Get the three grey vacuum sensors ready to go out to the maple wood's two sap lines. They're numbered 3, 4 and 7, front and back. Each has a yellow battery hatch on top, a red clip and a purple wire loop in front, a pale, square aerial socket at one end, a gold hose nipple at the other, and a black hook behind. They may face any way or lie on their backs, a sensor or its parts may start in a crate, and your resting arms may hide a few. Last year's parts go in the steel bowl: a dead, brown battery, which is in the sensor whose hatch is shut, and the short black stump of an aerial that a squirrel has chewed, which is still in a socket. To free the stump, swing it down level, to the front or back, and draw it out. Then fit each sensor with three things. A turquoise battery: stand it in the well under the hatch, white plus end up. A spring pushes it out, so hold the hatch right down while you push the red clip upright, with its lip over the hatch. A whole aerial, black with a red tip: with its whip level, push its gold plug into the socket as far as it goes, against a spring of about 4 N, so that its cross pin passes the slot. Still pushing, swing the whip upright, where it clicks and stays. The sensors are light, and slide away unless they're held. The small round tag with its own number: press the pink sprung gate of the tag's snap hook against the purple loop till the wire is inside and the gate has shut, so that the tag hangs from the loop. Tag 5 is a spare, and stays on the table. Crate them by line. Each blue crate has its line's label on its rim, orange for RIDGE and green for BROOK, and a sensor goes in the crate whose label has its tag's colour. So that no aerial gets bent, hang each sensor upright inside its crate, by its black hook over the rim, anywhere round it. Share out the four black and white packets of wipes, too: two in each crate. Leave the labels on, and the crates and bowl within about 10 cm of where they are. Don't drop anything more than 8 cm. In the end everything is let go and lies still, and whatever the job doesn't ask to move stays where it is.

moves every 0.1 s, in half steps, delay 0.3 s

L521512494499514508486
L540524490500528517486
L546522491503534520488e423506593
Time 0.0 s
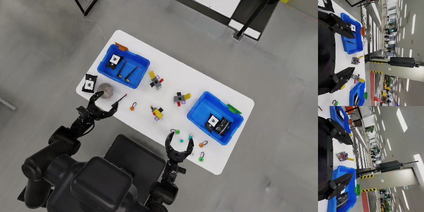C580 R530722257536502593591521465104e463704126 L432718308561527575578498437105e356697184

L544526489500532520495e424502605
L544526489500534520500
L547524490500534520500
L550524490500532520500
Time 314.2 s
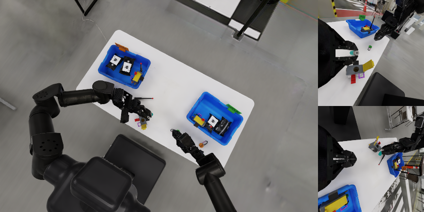C580 R517756255456573552576500565000e559660153 L480753279562570466422557476022e361687285

L484498495476470505490
L484498492475470504490
L483500490475470504490
L483500490475470504490
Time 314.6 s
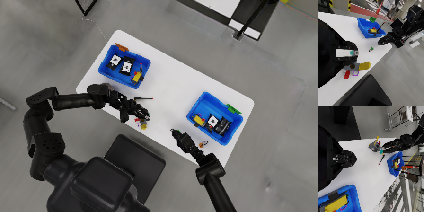C580 R517756255456573552576500565000e559660153 L477752279567567469428547449022e354686281

L483500490475472504490
L483500490475472504490
L486500491472472503490
L486502488472472503490
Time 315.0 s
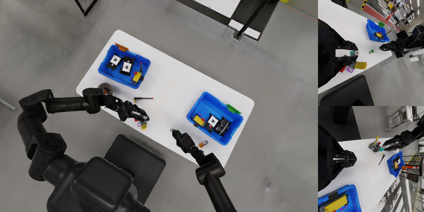C580 R517756255456573552576500565000e559660153 L473752278572564472442534426022e348684278

L484504489474472502490
L486504488474474502490
L490504493484484502490
L496506495491492502490
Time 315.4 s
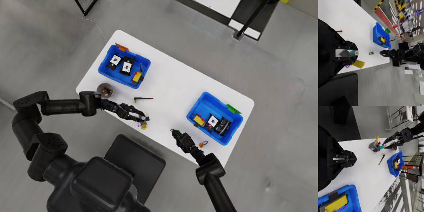C580 R517756255456573552576500565000e559660153 L470752277576560476459516410022e344681276

L498510497493492500490e496510488
L498514497490490500490e495512486
L495516496490490500490
L497510500496494501490
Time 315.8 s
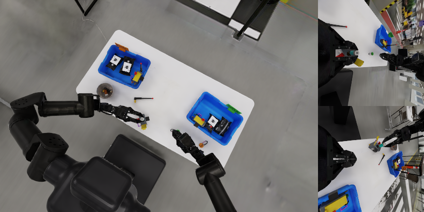C580 R517756255456573552576500565000e559660153 L469753275578559478469505405022e342680275

hold
hold
hold
hold
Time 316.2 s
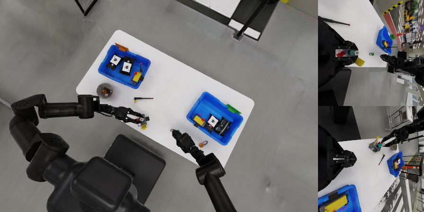C580 R517756255456573552576500565000e559660153 L468755275579558479473500404022e342682273

L500510500499502498490
L500516500
L497522500
L500518497
L499518498
L498512497
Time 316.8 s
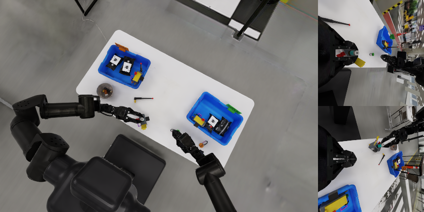C580 R517756255456573552576500565000e559660153 L468757275579557478473501404022e342683273

L498514497
L498516497
L498512497
L496510498
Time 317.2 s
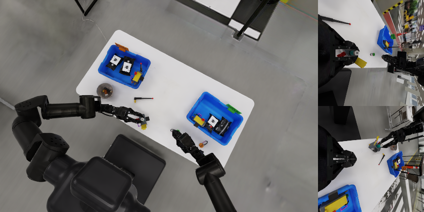C580 R517756255456573552576500565000e559660153 L468759275579557478473501404022e343685272

L498504497
L498504497
L498502497
hold
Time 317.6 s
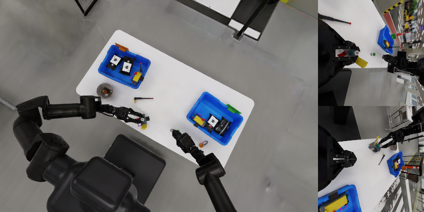C580 R517756255456573552576500565000e559660153 L468761275579557478473500404022e343686272

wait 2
L500508500
L500514500
L500516500
L500512500
L500506500500502500514
L500502500500502500513
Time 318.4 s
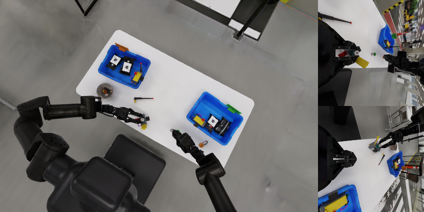C580 R517756255456573552576500565000e559660153 L468763275579557478473500404022e344686272

L500502500500500500511
hold
hold
hold
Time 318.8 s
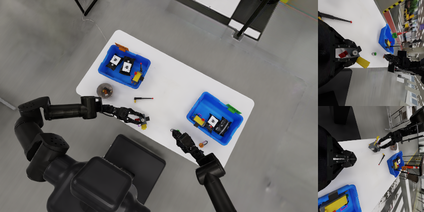C580 R517756255456573552576500565000e559660153 L468764275579557477472500404031e344687271

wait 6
R474496495500504500500 L488474504
R444492489501508502500 L476450508
R425490484502508503500 L458452514500506497467
R427492480501508502500 L446468515499512496467
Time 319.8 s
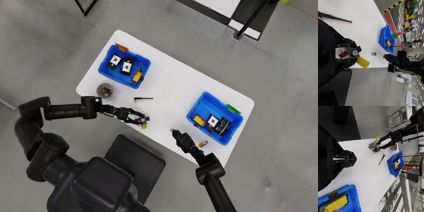C580 R517756255457574552577500564000e559660153 L467763275579557477472500404034e344686271

R427492480500506503500 L439504518498516497477
R426492481500506503500 L443526520498518497495
R425494484500508503500 L446546518498516497500
R424494485501508504500 L454550512496516495500
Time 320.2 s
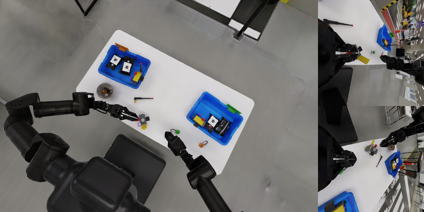C580 R504754253460572556581499558000e559661151 L459756277579555472466500406003e339678273

R453498488 L472532506497508500500
R457502490500502503500 L485530504499508498500
R458502497500506500500 L487534500499512496500
R448502491 L486540501498510497500
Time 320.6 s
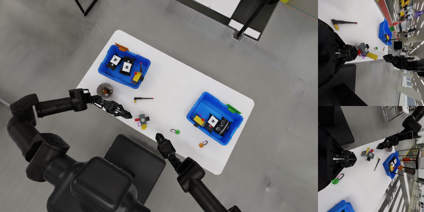C580 R491752250463571559585500553000e559663153 L449763280576552461455500411000e341682272

R472502493 L492520503499506498500
R478504497498502501500 L500504503
R478506501500504500500 L501496502
R473506500
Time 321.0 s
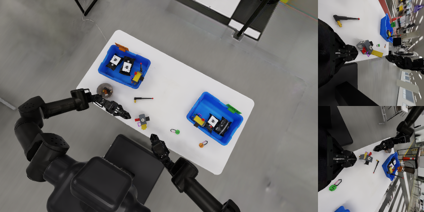C580 R484752250464571561586500551000e559666157 L446770279574550455449499414000e344688271

R479506498500502503500
R482504499
R484506499
R484506499500502500500
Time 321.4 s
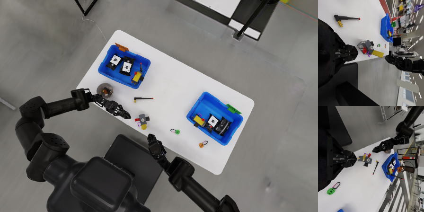C580 R480753250465571561587500550000e559669159 L446771280574550455449499414000e344688271

R486506498
R489504496
R494502499
R496502498
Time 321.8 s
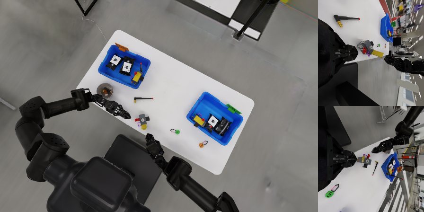C580 R477754250466570562588500548000e558671161 L446770280574550455448500414000e344688271

R499502498
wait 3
R491520514500502500500
R482538529
R478544534498502501500
R484544535
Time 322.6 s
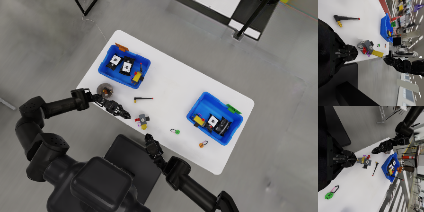C580 R476756251466571562588500548000e557673164 L446770280574550455448500414000e344688271

R488516544
R490490547
R492486556
R492498556
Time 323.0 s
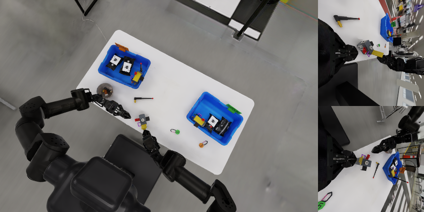C580 R471763257466571561588501547000e555679172 L446770280574550455448500414000e344688271

R498500534
R497494530
R494492532
R492488536
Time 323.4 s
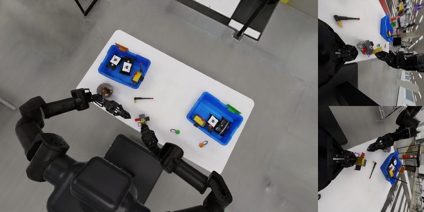C580 R469762266466571562588501547000e554682180 L446770280574550455448500414000e344688271

R498492521
R500500517
R501508514
R498510514
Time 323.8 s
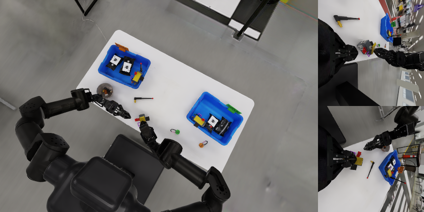C580 R468761271466571562588501547000e552683184 L446770280574550455448500414000e344688271

R500510513
R502510509
R502510506
R501514502
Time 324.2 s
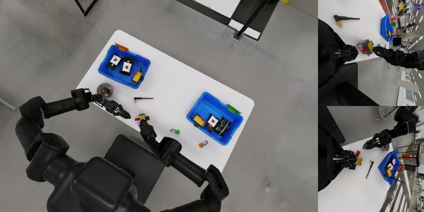C580 R467763274466571562588501547000e551683186 L446770280574550455448500414000e344688271

R503514498
R505512494
R505512494
R505512494
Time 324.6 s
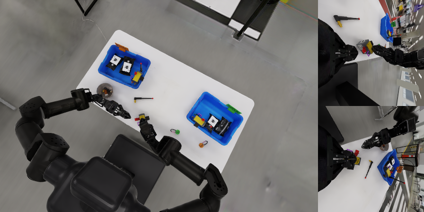C580 R467763275466570563588501547000e551684187 L446770280574550455448500414000e344688271

R505512494
R505512494
R505512494
R505512494
R505512494
R505512494
R505512494
R505512494
R505512494
R505512494 L515510494
R505512494 L530520487
R505512494 L537528482498502501500
R505512494 L535530484
R505512494 L520518490
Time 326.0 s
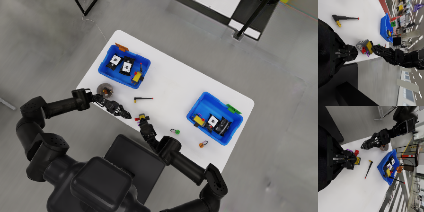C580 R467763276466570563588501547000e551684187 L448771279574550455448500414000e345689271

R505512494 L510498497
R505512494 L508486504
R505512494 L511478502
R505512494 L510478503
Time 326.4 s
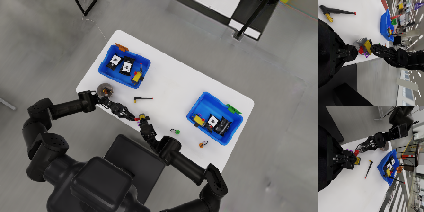C580 R467763276466570563588501547000e551684187 L454775276573550454447499415000e349694270

R505512494 L515480504
R505512494 L519482506
R505512494 L519488506
R505512494 L519492506
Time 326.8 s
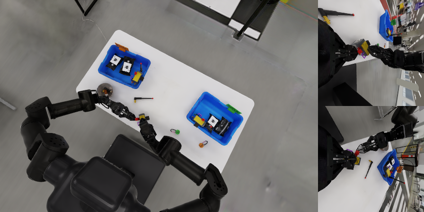C580 R467763276466570563588501547000e551684187 L455771276573550454447499415000e349692271

R505512494 L514496502
R505512494 L507498500
R505512494
R505512494
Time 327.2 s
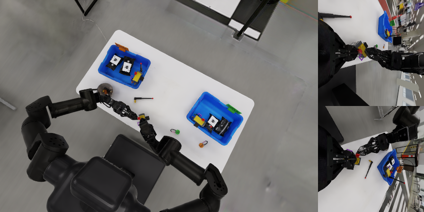C580 R467763276466570563588501547000e551684187 L458769277573550454447499415000e349692272

R505512494
R504512492
R504512492
R504512492
R504512492
R504512492
R504512492
R504512492
R504512492
R504512492
R504512492
R504512492
R504512492 L480492503
R504512492 L458486507
R504512492 L450492523504494512500
R504512492 L458494531507490522500
R504512492 L480488540509488528500
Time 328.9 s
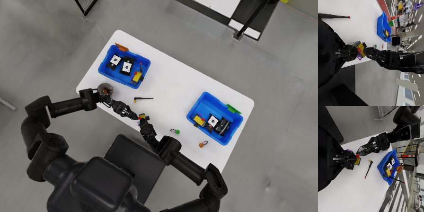C580 R467763276466570563588501547000e551684187 L457767278574549454447500415000e348691272

R504512492 L496488548508484531500
R504512492 L507484550510484530500
R504512492 L510488550511484532500
R504512492 L513488550511484532536
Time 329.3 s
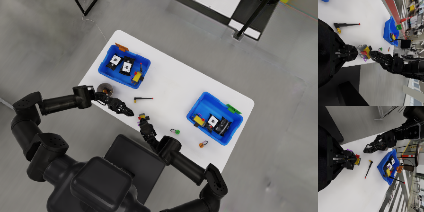C580 R467763276466570563588501547000e551684187 L452765285568563463455496411000e343682275

R504512492 L519488548510484530536
R504512492 L520490550510484530529
R504512492 L522492549510484530512
R504512492 L522494546510484530500
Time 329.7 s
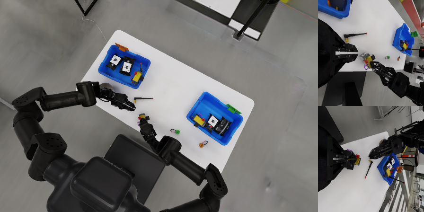C580 R467763276466570563588501547000e551684187 L454764295555580476469493405016e348681279

R504512492 L522496546508484531500
R504512492 L510500527504490519500e557514520
R504512492 L508504527505492516500e551510514
R504512492 L502512529504488522500
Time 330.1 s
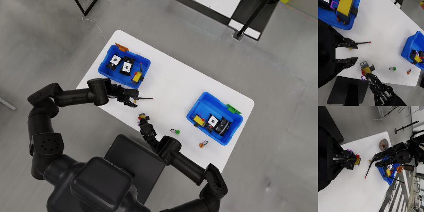C580 R467763276466570563588501547000e551684187 L459762305538592488482495402036e362686286

R504512492 L510506527504488519500
R504512492 L502506519504492512500
R504512492 L498510514503494510500
R504512492 L495514516502494513500
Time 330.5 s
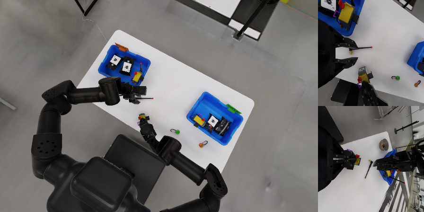C580 R467763276466570563588501547000e551684187 L462762311526596494490497401036e375688290

R504512492 L499512516502494513500
R504512492 L496510515502494513500
R504512492 L497510512501494512500
R504512492 L495512514503492510500
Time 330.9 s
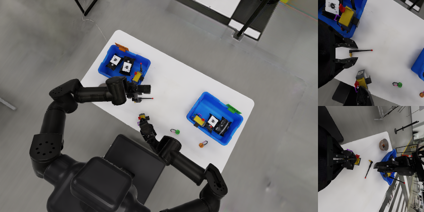C580 R467763276466570563588501547000e551684187 L463763314519598498494499400036e383688292

R504512492 L494510512502494509500
R504512492 L492506506499496506500
R504512492 L491504504
R504512492 L490506503
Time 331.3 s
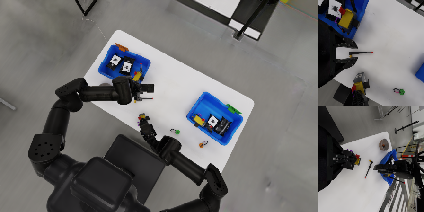C580 R467763276466570563588501547000e551684187 L465765316513599500497501400036e389687293

R504512492 L488506504
R504512492 L488504504
R504512492 L491504502
R504512492 L496502501
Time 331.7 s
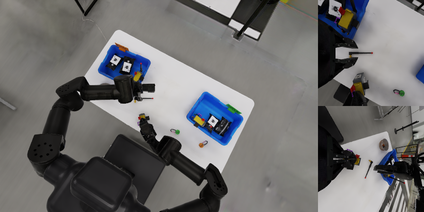C580 R467763276466570563588501547000e551684187 L465765316512599501498501400036e391686294

R504512492
R504512492
R504512492
R504512492
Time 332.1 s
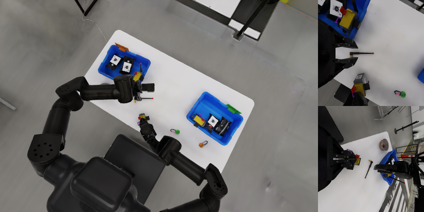C580 R467763276466570563588501547000e551684187 L464765316511599500499501400036e390686294

R504512492
R504512492
R504512492 L500522500
R504512492 L502542499
R504512492 L501554492
R504512492 L501548492
R504512492 L501532494
R504512492 L504526495
R504512492 L505526496
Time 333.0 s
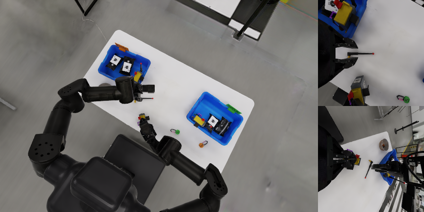C580 R467763276466570563588501547000e551684187 L464773317511599501499501400036e391689292

R504512492 L501526494
R504512492 L501520494e504496502
R504512492 L504516495e505494504
R504512492 L501508502
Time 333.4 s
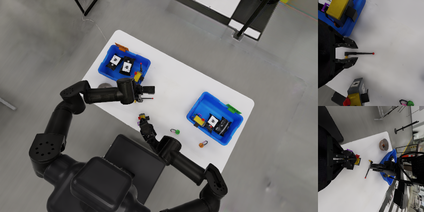C580 R467763276466570563588501547000e551684187 L464778317511599501499501400036e392691291

R504512492 L503510500
R504512492 L504512499
R504512492 L503514498
R504512492 L502508496500502500464
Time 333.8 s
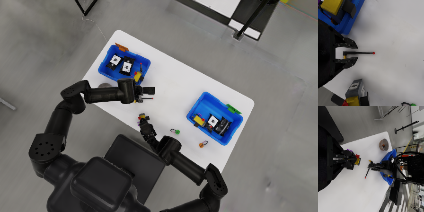C580 R467763276466570563588501547000e551684187 L463781316511599501499501400036e392691291

R504512492 L502504496500502500464
R504512492 L505502496500502500475
R504512492 L503502498500502500488
R504512492 L503502498500500500488
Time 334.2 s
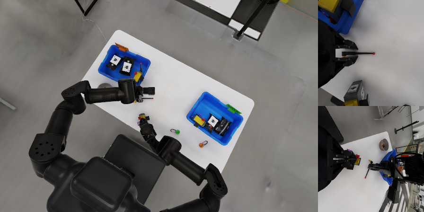C580 R467763276466570563588501547000e551684187 L464783316511599500499501400020e392691291

R504512492 L500502497500500500488
R504512492
R504512492
R504512492
R504512492
R504512492
R504512492
R504512492
R504512492
R504512492
R504512492
R504512492
R504512492
R504512492
R504512492 L502470496
R504512492 L504438495
R504512492 L528430481500488497490
R504512492 L544444462501478494490
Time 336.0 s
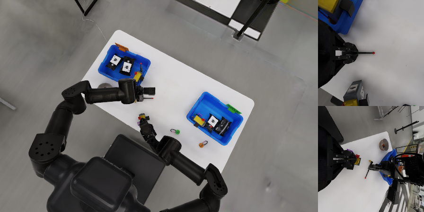C580 R467763276466570563588501547000e551684187 L463782316510599501498501400013e393691291

R504512492 L549472446498480494490
R504512492 L536478461500480497490e530478513
R504512492 L537482462498482497490e528492504
R504512492 L526488478498488497490
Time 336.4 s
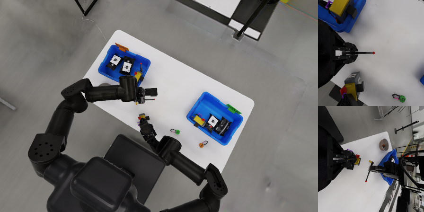C580 R467763276466570563588501547000e551684187 L468773310511599502506501400013e395689292

R504512492 L515498486499494498490
R504512492 L508506484
R504512492 L508508481499496498490e502490506
R504512492 L508504487e500480513
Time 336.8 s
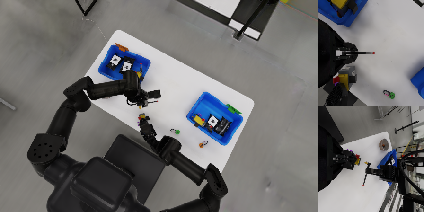C580 R467763276466570563588501547000e551684187 L473771305512599503516501401013e399687293

R504512492 L502504496501496502490
R504512492 L504504492
R504512492 L508504487
R504512492 L507502490500498500490e501482512
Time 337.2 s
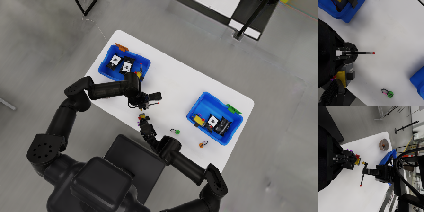C580 R467763276466570563588501547000e551684187 L474773301513599503519500402013e400686293

R504512492 L506500495e500478513
R504512492 L496498508
R504512492 L499496506
R504512492 L502496503
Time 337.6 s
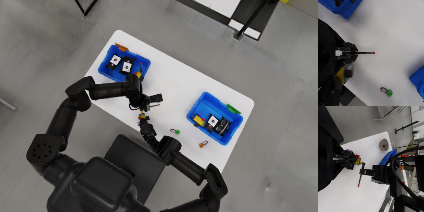C580 R467763276466570563588501547000e551684187 L475774299512599502520500402013e401686294

R504512492 L502498503
R504512492
R504512492
R504512492
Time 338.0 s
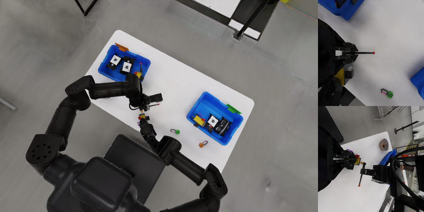C580 R467763276466570563588501547000e551684187 L475774299512599503520500402013e401685294

R504512492
R504512492
R504512492
R504512492
R504512492
R504512492 L498498494
R504512492 L496498488
R504512492 L498500484
R504512492 L501500484e497482510
R504512492 L502500483e500476513
R504512492 L499500486
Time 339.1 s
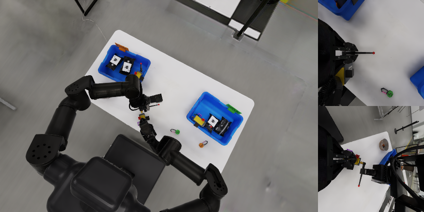C580 R467763276466570563588501547000e551684187 L475774298512599503520501402013e400684294

R504512492 L501500482
R504512492 L502500483
R504512492 L502500486
R504512492 L503502480e502486506
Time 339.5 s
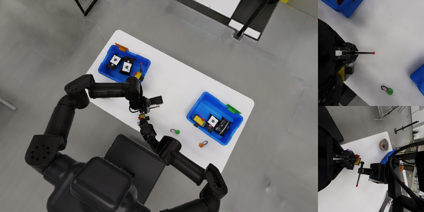C580 R467763276466570563588501547000e551684187 L476774295512599503521501402013e400682296

R504512492 L505502476e503486508
R504512492 L501500482
R504512492 L500500487
R504512492 L502500489
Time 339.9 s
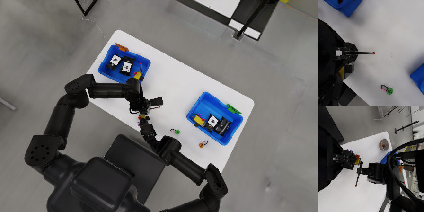C580 R467763276466570563588501547000e551684187 L476774294512599504521501402013e401681296

R504512492 L500500490
R504512492 L500500490
R504512492 L500500490
R504512492 L500500490
R504512492 L500500493
R504512492 L501500494
R504512492 L499500496
